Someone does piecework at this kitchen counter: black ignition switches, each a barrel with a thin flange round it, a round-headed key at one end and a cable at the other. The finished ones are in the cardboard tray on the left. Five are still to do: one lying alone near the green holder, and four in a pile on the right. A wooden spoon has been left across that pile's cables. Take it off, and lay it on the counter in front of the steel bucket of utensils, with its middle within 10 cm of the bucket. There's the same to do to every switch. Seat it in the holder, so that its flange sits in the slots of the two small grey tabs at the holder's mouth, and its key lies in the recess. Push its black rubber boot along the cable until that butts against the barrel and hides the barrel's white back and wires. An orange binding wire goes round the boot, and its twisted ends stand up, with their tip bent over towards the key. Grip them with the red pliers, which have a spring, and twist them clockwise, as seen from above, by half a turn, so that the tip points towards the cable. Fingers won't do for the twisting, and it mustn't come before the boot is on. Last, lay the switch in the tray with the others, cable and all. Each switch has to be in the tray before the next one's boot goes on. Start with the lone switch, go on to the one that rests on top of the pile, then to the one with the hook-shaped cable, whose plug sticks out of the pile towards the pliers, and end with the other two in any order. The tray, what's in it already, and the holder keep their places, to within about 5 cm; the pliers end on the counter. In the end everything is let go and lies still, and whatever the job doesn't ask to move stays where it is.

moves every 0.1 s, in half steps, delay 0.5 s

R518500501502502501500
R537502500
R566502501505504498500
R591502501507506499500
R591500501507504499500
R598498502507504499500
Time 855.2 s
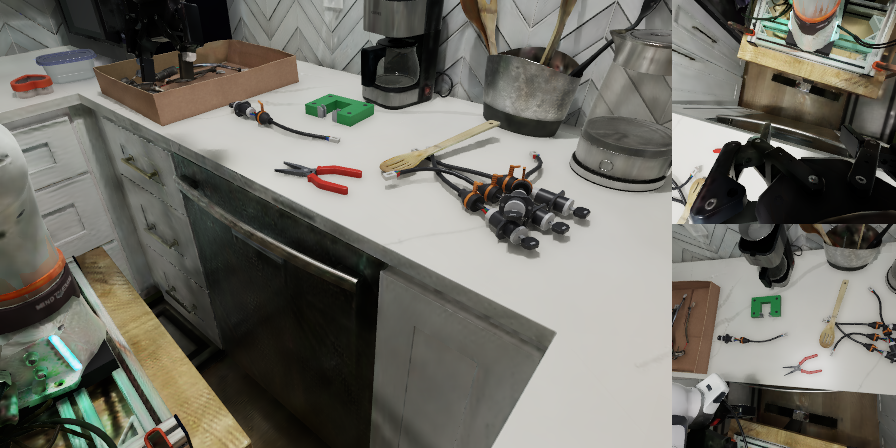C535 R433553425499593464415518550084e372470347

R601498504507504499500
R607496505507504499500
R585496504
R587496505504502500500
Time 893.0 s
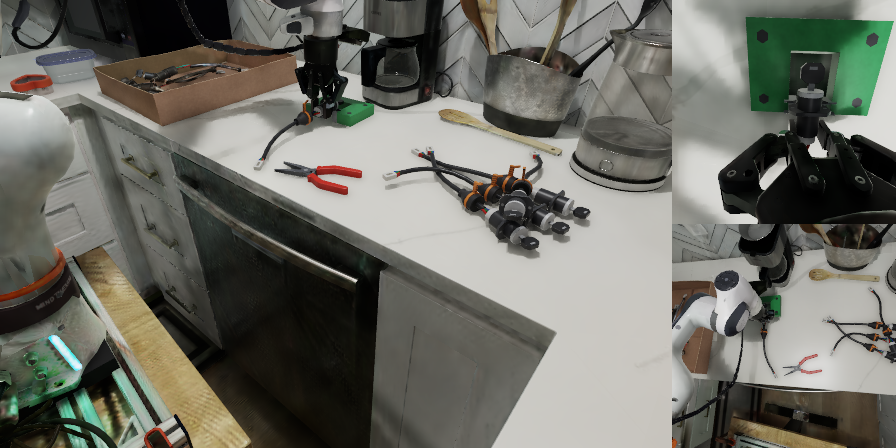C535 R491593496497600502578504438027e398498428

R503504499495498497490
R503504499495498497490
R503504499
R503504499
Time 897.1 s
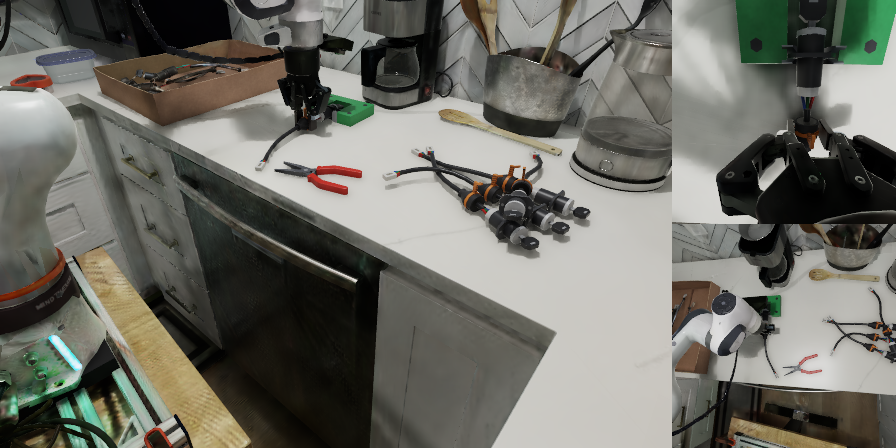C535 R482595485501600501577500436032e382499428

R498520503
R508522514
R517522526
R527520538e527542534
R535522547e533552539
R536522546
R539524552
R541524553498500495490
R541526553499502493490
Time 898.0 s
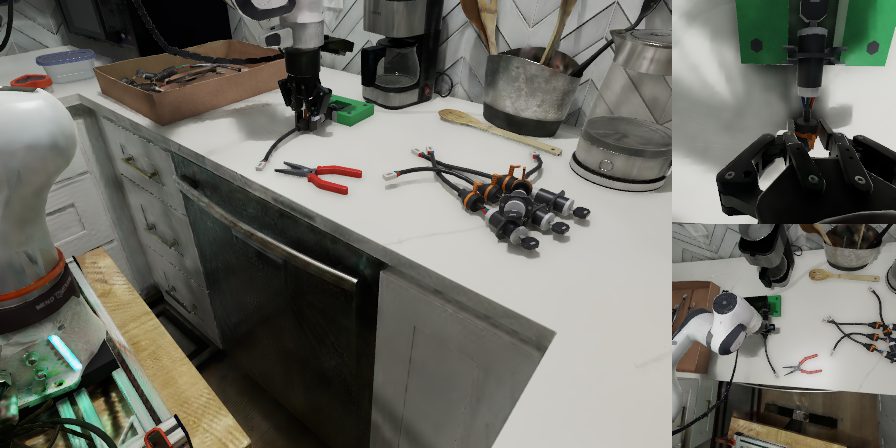C535 R483596485499600501577501437032e383499428

R539526549499502493490
R536526546499502493490e516568541
R536526546498504495490e516570541
R536528546498504495490
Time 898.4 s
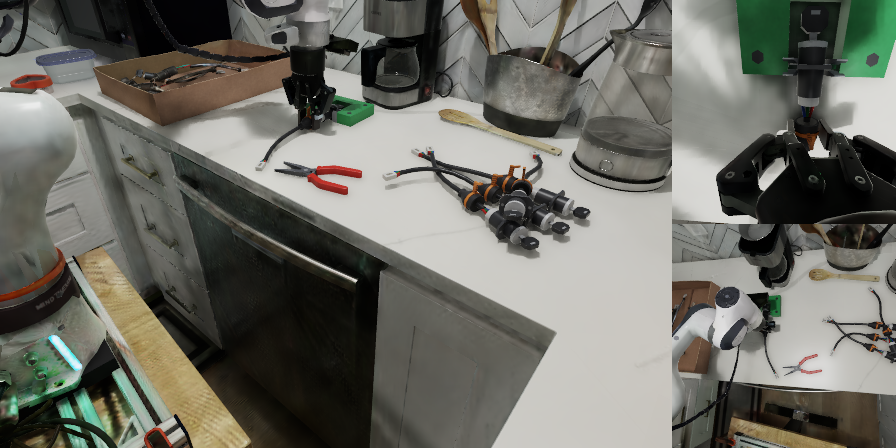C535 R485596488498600500578502437032e386501430

R536528546498502495490
R534528542499502493490
R529530537499502493490
R528530532498502495490e510556531
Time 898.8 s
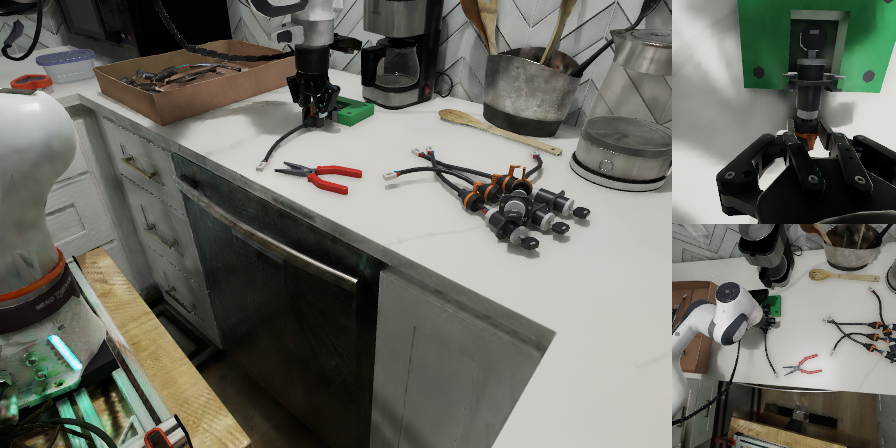C535 R487596491497600501578502438032e388503431

R524530530498504495490
R523530529498504495490
R522530526498502495490
R522530526498502495490
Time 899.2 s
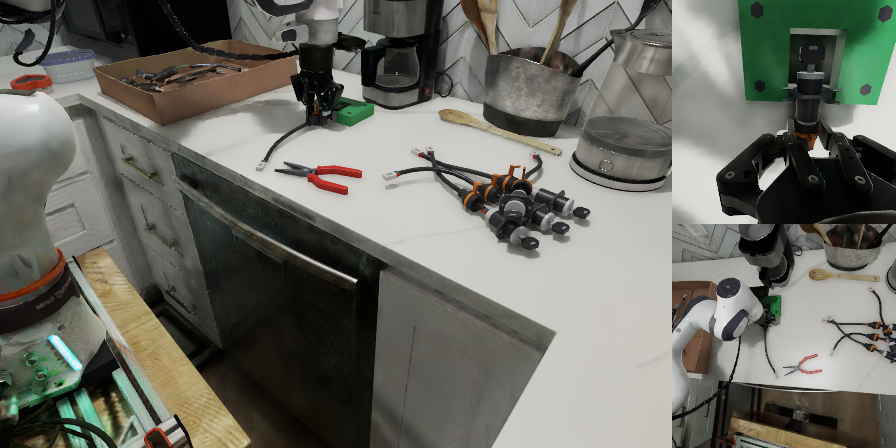C535 R488595493498600501578502438032e390506433

R522530526498502495490
R522530526498502495490
R522530526499502493490
R522530526499502493490
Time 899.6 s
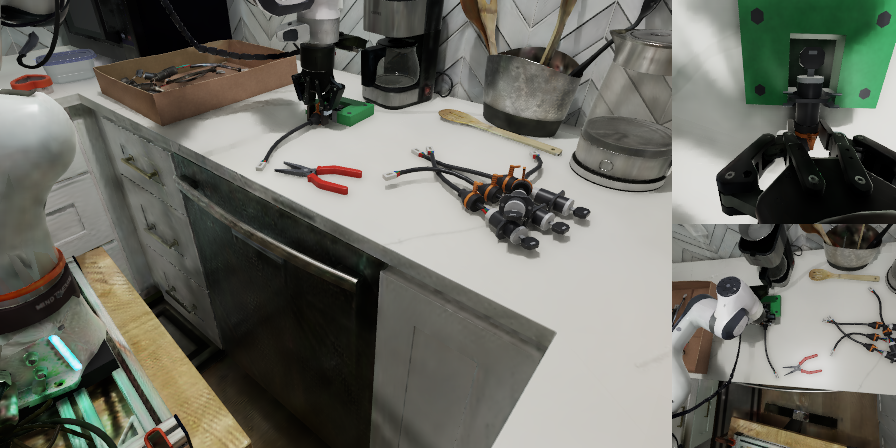C535 R489595494497600501578503438032e390506433

R511514513499502493490
R498500499499502493490
R498500499499502493521
R500502500498502495521
R500508500498502495521
R504512498498504496513e483536518
R507490495498504496505e487528515
R513464493498504496500
R512434486497494494500
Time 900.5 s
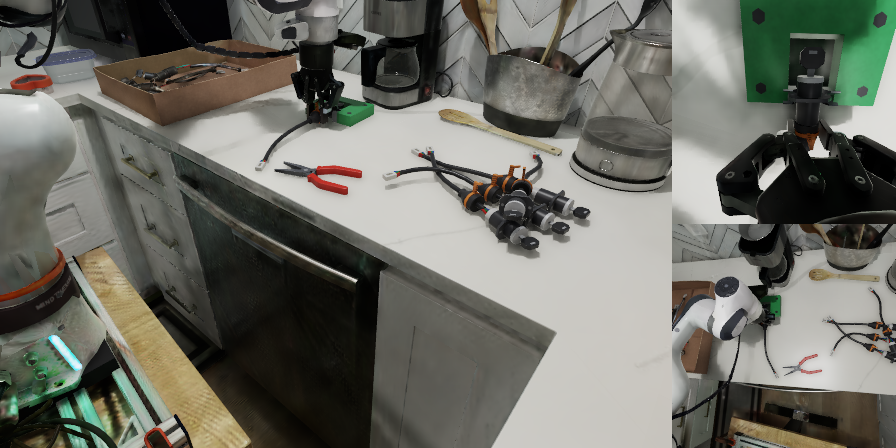C535 R488594494499600501578502438038e388506433

R511410481498486495500
R510426466501472494532
R506452453503460495532
R504478440505454496528
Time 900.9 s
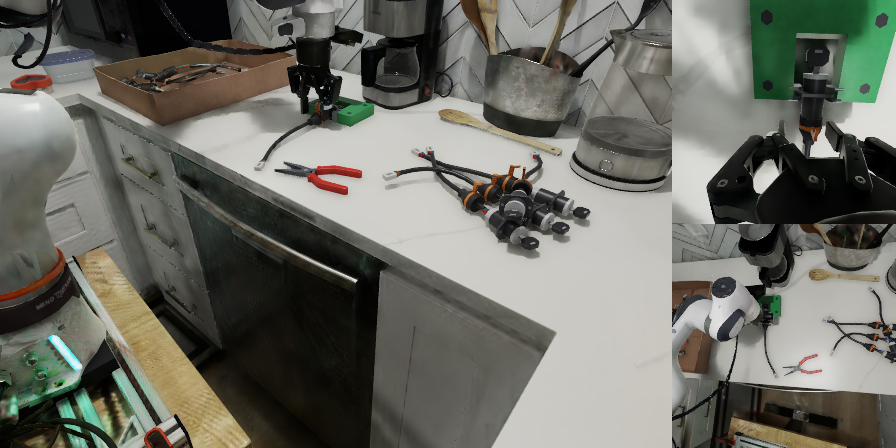C535 R488591493499600502578502437052e386506433

R502494435505450496519
R503500433506448494510
R502500435507448495500
R503496437510448494500
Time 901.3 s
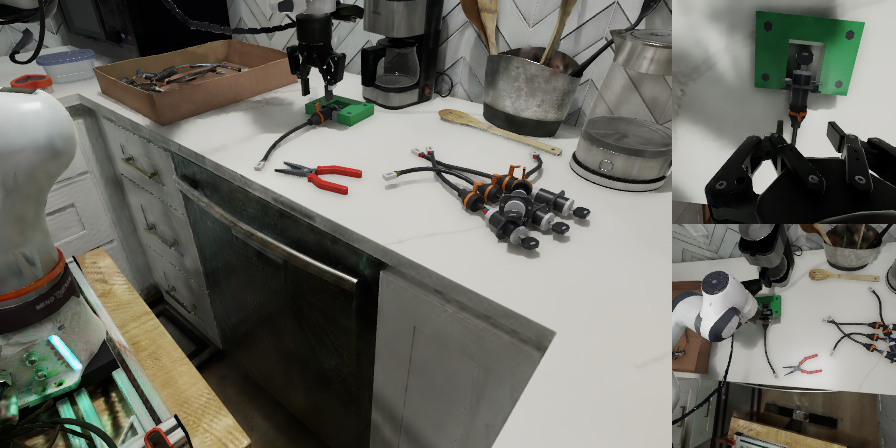C535 R490579490502600504585501447064e384503431

R503494437510448494500
R503492437511448497500
R502490439511448497500e512436438
R504488440511446497500e520436436
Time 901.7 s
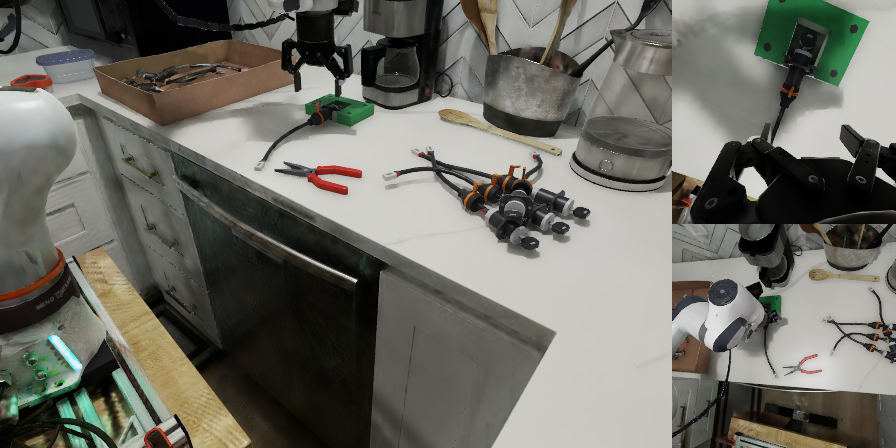C535 R490578481501600508596501472083e382497427

R505486443512446500500
R505486443513446501500
R506486444513448501500
R509484443513448501500
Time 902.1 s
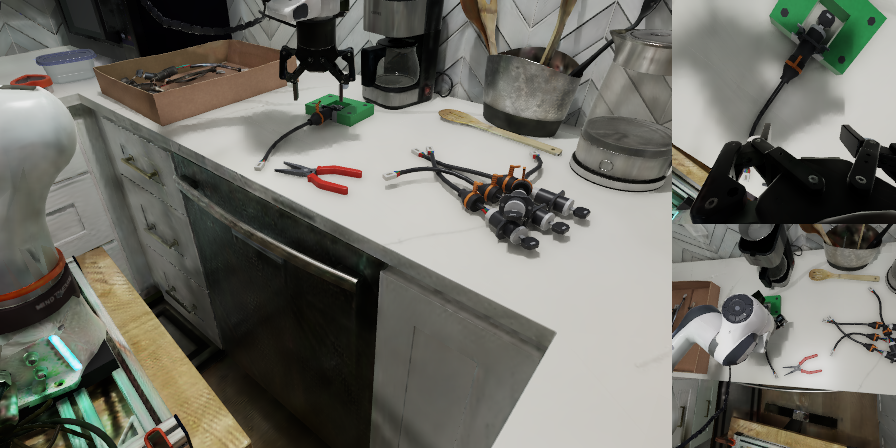C535 R491578471499599512600501499083e381491421

R510484446512448500500
R511486444511448501500
R511490444511448501500
R513496441510448503500
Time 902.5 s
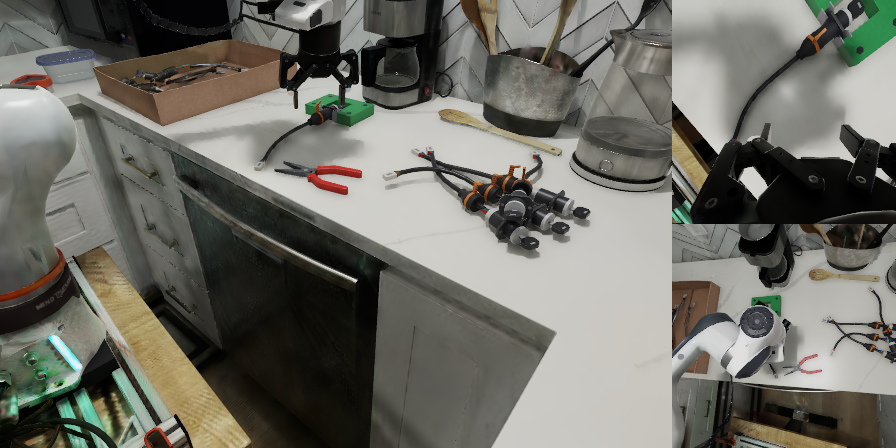C535 R491577461494598517596501527083e384484413

R515502437510448503500
R516512431509448505500
R516518431508448507500
R513514452506464506500
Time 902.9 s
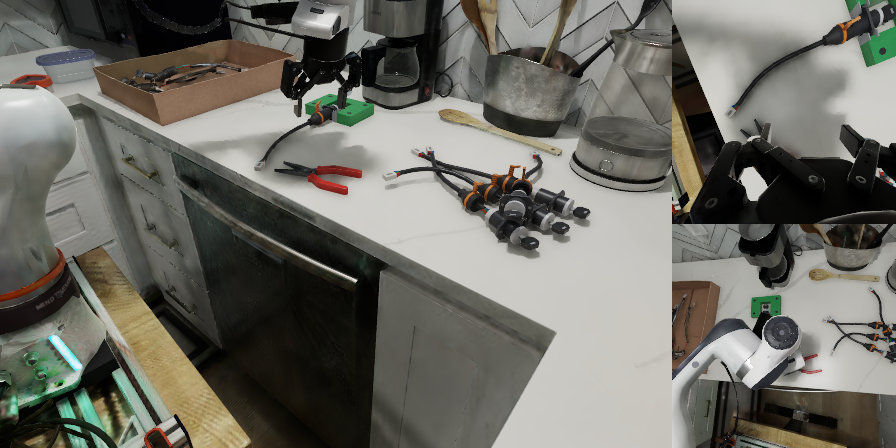C535 R491577452487597520585501552083e390478406

R515514460504470505500
R515512465503474502500
R515514465502474501500
R515514465499478502500
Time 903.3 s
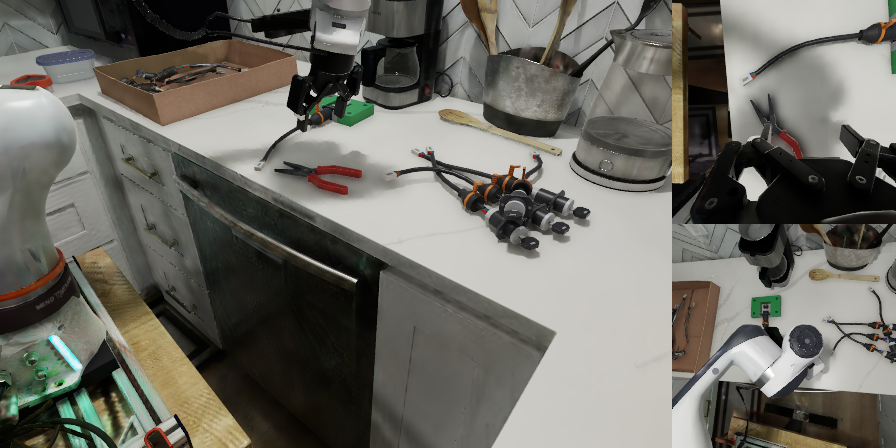C535 R492580441477595519566500575083e397474398

R516510472497484501500
R516506475496488500500
R516504477496490500500
R516504477496490500500
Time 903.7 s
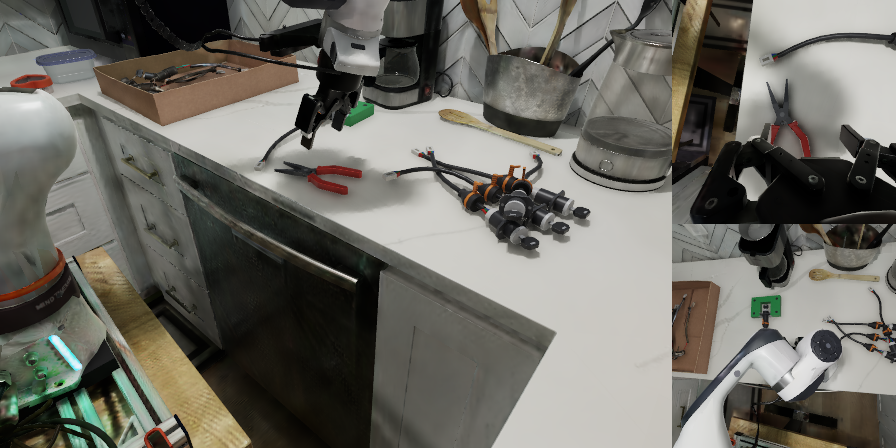C535 R492583436473594520555499583083e402473395

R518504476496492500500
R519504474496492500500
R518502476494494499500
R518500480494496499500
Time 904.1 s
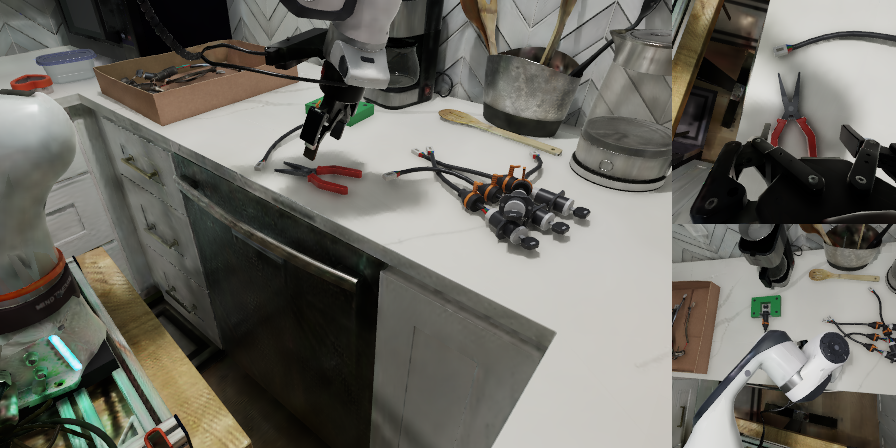C535 R492586433470594518548498588083e405473394

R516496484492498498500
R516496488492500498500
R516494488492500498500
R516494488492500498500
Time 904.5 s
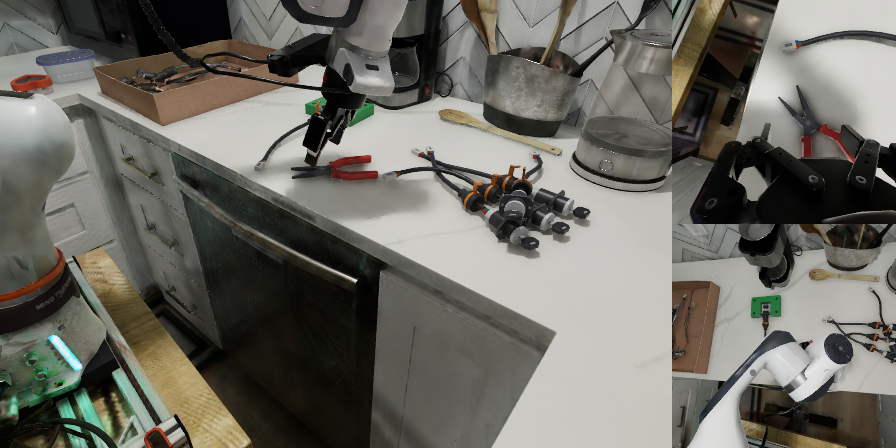C535 R492587431468593518544498590083e406473394

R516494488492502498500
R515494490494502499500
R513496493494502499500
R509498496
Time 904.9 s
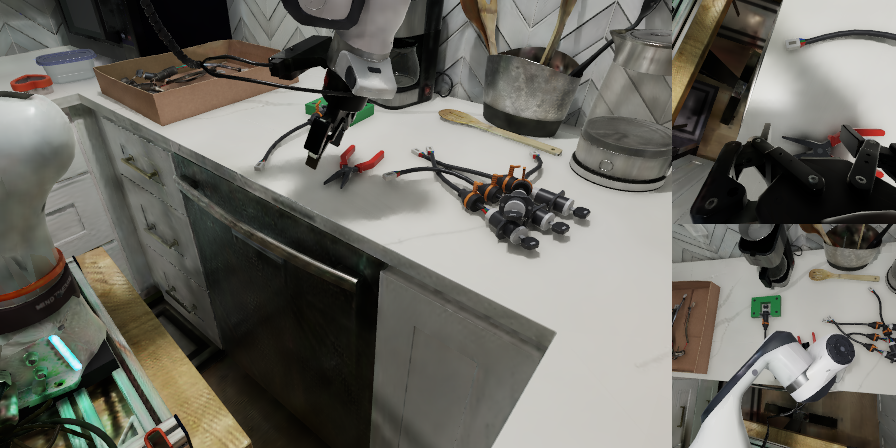C535 R492588431468593518543497590083e407473394

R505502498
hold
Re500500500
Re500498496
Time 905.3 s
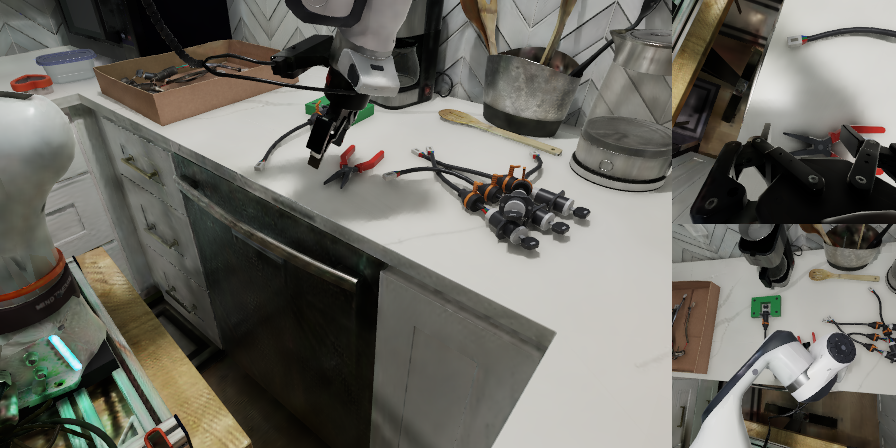C535 R494587429468593516542498591083e407474394

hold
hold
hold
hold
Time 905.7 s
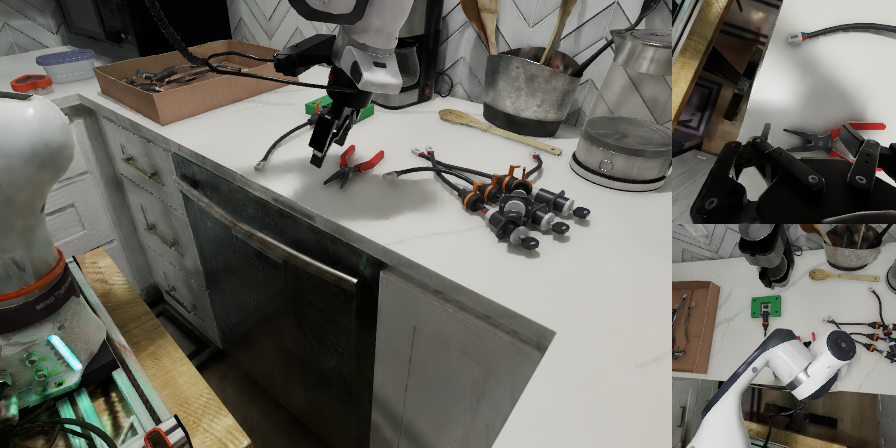C535 R494587429469594514542501591083e407474395

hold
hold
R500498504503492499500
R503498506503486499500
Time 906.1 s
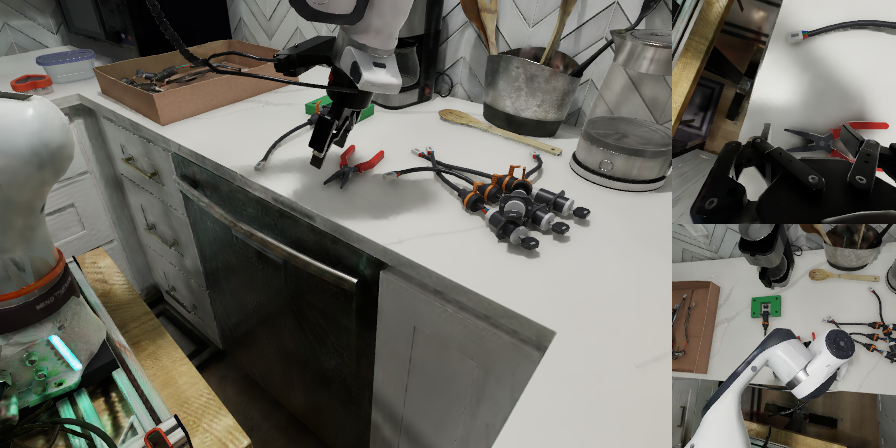C535 R494587429469594514543501590083e408474396

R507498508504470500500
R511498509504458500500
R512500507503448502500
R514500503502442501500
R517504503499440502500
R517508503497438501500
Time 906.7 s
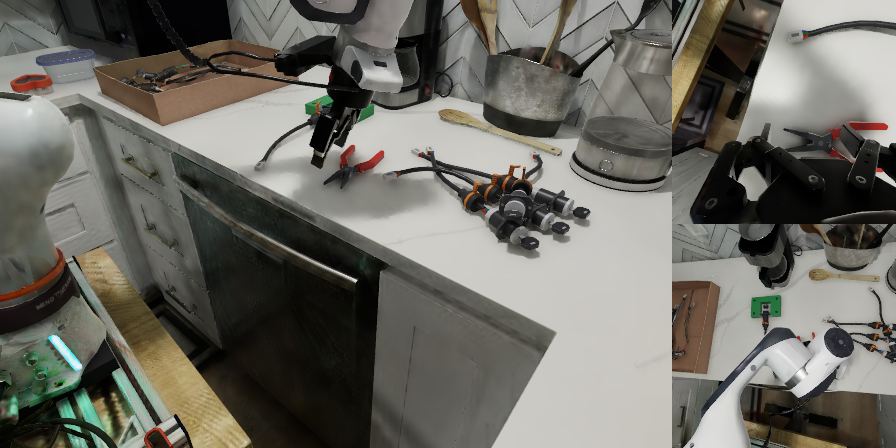C535 R495587430468594512536500593083e409475396

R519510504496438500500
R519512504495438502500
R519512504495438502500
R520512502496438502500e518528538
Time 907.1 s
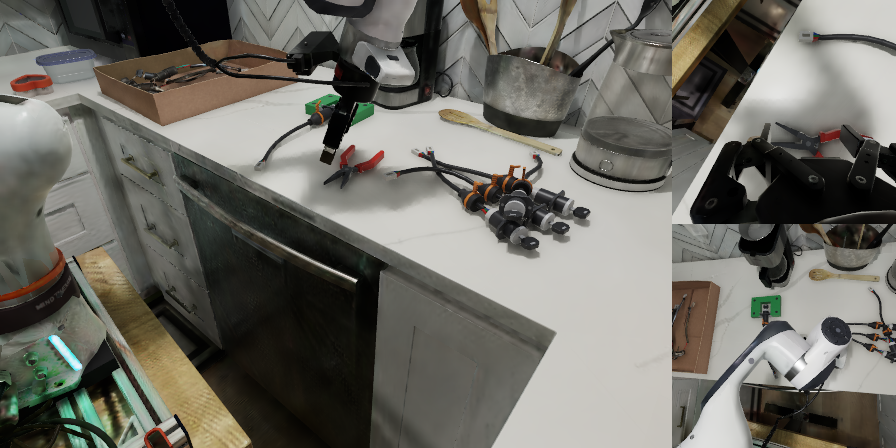C535 R496586432466594507515498599083e411476398

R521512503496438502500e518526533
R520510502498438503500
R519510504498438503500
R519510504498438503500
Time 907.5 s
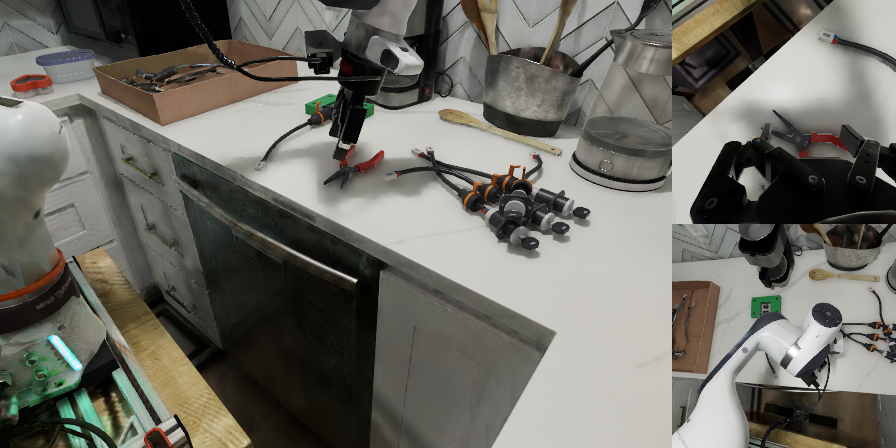C535 R498586434467594497486498599083e413478402

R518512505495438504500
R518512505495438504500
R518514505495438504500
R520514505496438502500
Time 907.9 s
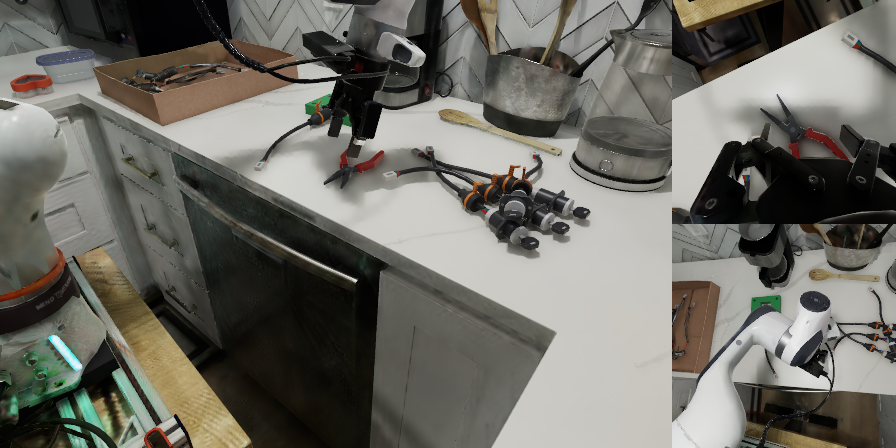C535 R501586435470594487458499591083e414481404

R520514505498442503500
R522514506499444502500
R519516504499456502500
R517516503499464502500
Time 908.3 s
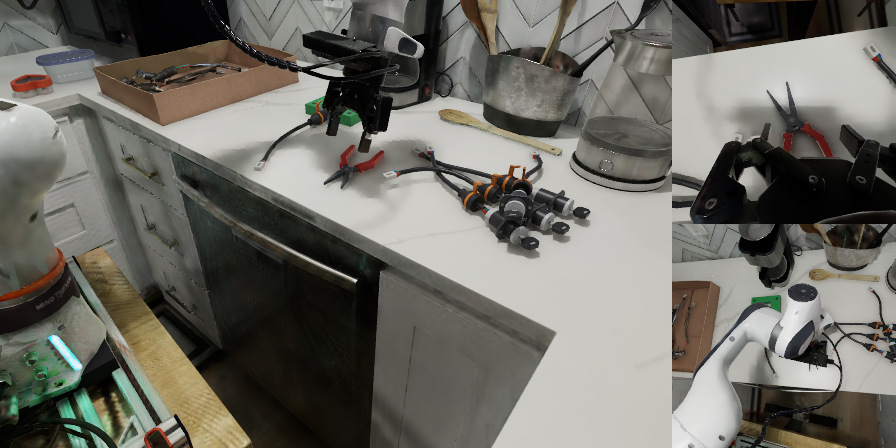C535 R503586437475594477431500572083e415482406

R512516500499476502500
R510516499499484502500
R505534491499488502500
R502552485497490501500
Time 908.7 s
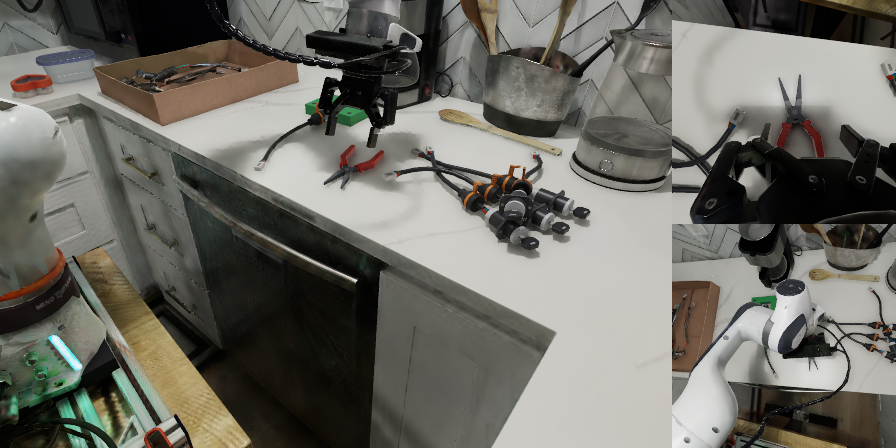C535 R505586438481594472417499556083e414482407

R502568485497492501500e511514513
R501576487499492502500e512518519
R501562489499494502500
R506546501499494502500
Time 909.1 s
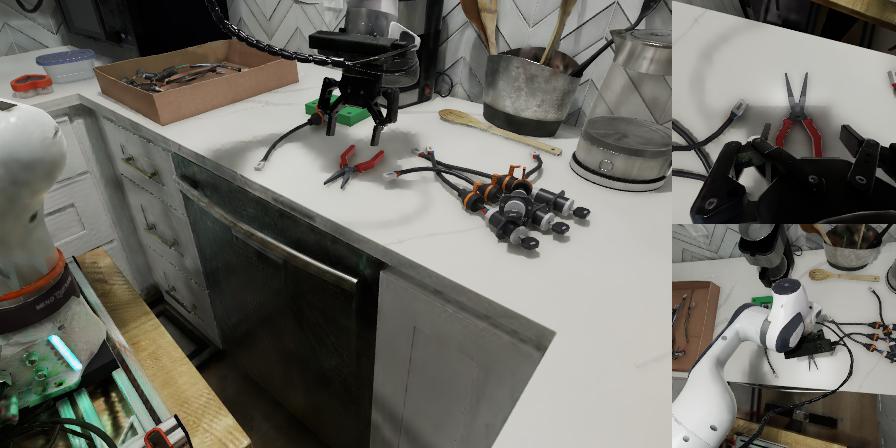C535 R506586438482594471413499550083e415483407

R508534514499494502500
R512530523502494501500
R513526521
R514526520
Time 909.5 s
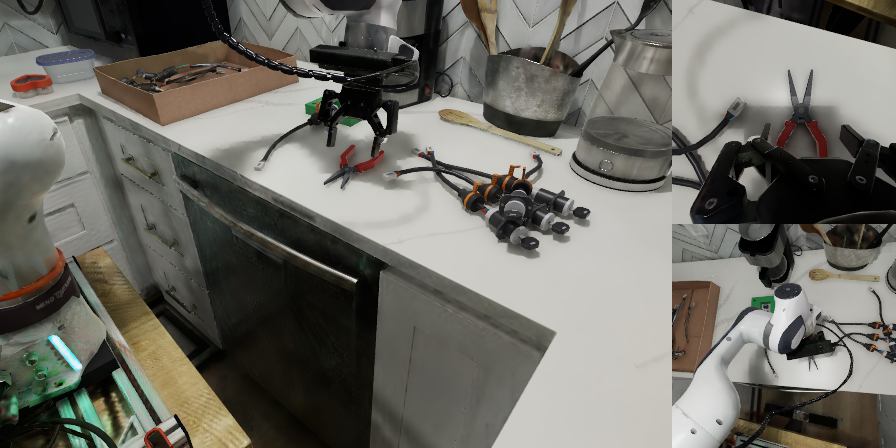C535 R506593437483594470413500549083e416484408

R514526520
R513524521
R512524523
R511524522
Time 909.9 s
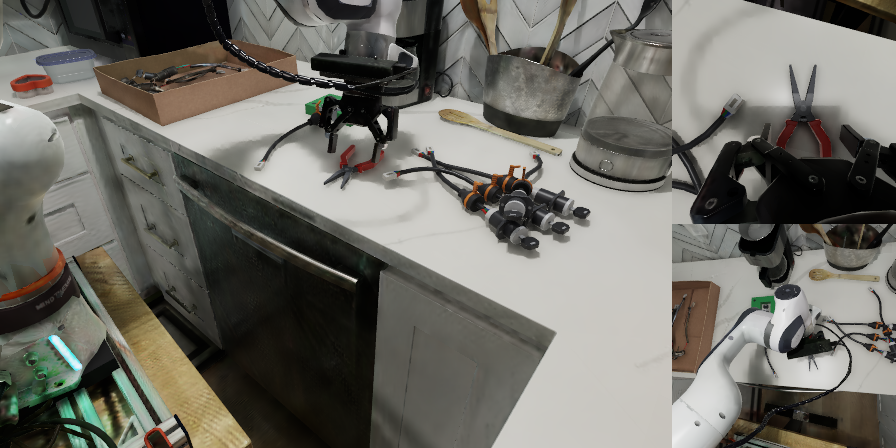C535 R507594439484594469412501548083e417485410

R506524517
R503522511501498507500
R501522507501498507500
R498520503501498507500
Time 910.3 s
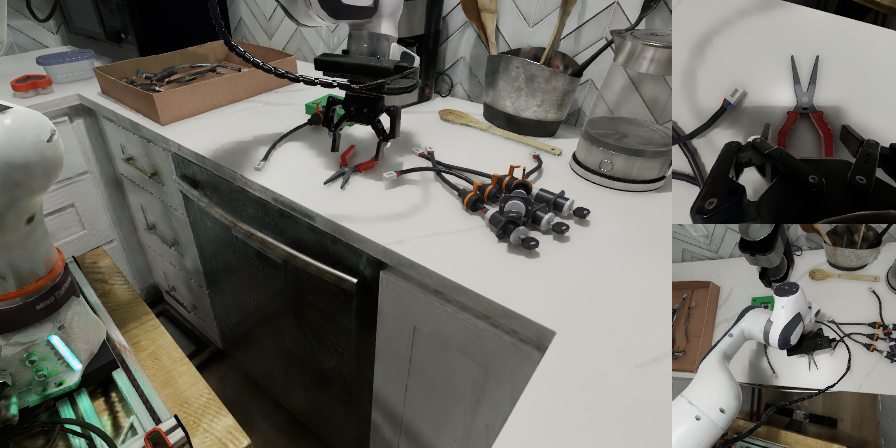C535 R508595441485594469412501548083e417487411

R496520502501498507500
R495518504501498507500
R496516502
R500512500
